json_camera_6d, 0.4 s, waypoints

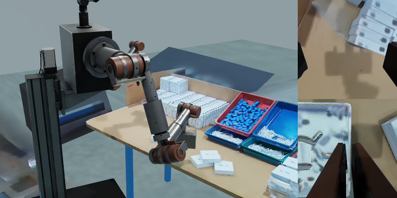R 162 279 1753, 5 84 53, 98 6 -19, 5. L -38 -107 2389, 23 86 45, 89 0 -45, 72. Base. Camera 910, 0 -94 -34
{"right": {"position": [0.162, 0.279, 1.753], "rotation": [0.189, -0.533, 0.825, 0.981, 0.061, -0.185], "gripper": 0.005}, "left": {"position": [-0.038, -0.107, 2.389], "rotation": [0.391, -0.505, 0.769, 0.891, -0.001, -0.454], "gripper": 0.072}, "base": [0.000, 0.000, 0.000]}

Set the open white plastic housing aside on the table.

{"right": {"position": [0.205, 0.239, 1.795], "rotation": [0.197, -0.534, 0.822, 0.979, 0.065, -0.192], "gripper": 0.001}, "left": {"position": [-0.037, -0.107, 2.389], "rotation": [0.390, -0.506, 0.769, 0.892, -0.001, -0.453], "gripper": 0.071}, "base": [0.000, 0.000, -0.001]}
